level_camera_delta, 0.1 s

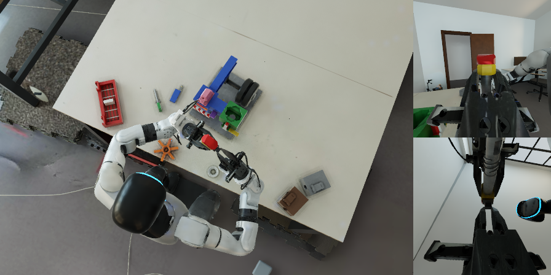R 46 1134 220, -64 -56 53, -63 -1 -78, 13. L 12 1139 249, 67 -50 -55, -63 1 -78, 29. Camera 1398, 0 97 23, 100 0 0

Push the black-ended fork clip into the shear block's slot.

R493501504500499498487 L500500498500501500471
